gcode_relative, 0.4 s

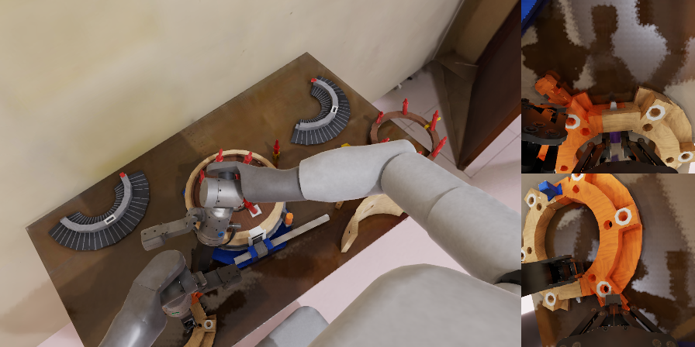R 379 38 26, -19 55 -81, 86 -31 -41, 0. L 332 94 15, -1 6 -100, -99 17 2, 13. Camera 130 48 901, 37 -31 -88, -65 -76 0

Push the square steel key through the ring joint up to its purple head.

T1 G91 G1 X0.1 Y0.0 Z0.1
T2 G91 G1 X0.9 Y-2.3 Z0.5 A1.4 B-0.2 C-2.4 S0.0
